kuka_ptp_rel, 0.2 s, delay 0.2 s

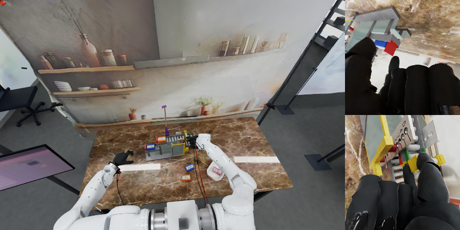R joints -52 -58 49 -94 111 45 -74, 557 -114 209, 82 54 -19, 9 21 97, 20, tips 11 -127 206, 17 -158 189, -24 -127 100, -12 -129 91, 9 -120 82. L joints 86 -20 -56 -86 9 -21 16, 456 324 151, 13 -79 -60, 99 14 4, 39, tips -31 118 205, -18 163 198, -28 125 101, -16 122 93, 2 118 86. Camera -85 28 1237, 66 -3 -75, -7 -100 -2

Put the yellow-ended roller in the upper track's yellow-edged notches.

R: PTP_REL {A1 1.33, A2 1.26, A3 -2.23, A4 0.00, A5 1.20, A6 -1.59, A7 0.86}
R: GRIP(0.0)
L: PTP_REL {A1 -0.25, A2 -0.06, A3 0.03, A4 0.31, A5 0.08, A6 -0.21, A7 -0.32}
L: GRIP(42.1)
